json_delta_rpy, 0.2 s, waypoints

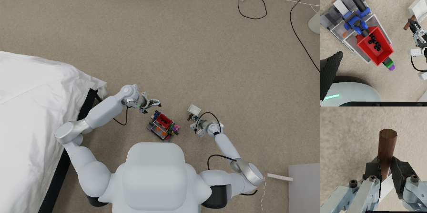R 482 -243 69, 55 42 -72, 49 54 69, 16. L 448 26 311, 2 -43 -90, 29 -86 42, 101. Camera 43 -14 1495, 34 0 -94, 1 -100 0

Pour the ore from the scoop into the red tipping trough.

{"right": {"position": {"x": 3.3, "y": 2.1, "z": -11.9}, "rotation": {"roll": -0.2, "pitch": 0.1, "yaw": 0.0}, "grip": 0.00}, "left": {"position": {"x": -0.1, "y": -0.1, "z": 0.0}, "rotation": {"roll": 0.0, "pitch": 0.0, "yaw": 0.1}}}
